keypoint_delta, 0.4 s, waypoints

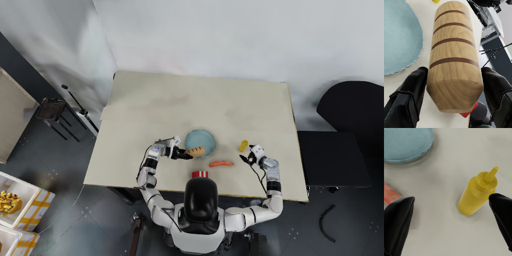R 311 1080 434, -55 52 66, 74 -8 67, 74. L 9 1086 418, 94 33 -2, 24 -71 -66, 48. Camera 1193, 2 88 47, 100 -2 0

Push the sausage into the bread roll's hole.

R485488516517549416462549447 L500500500499504503501497497
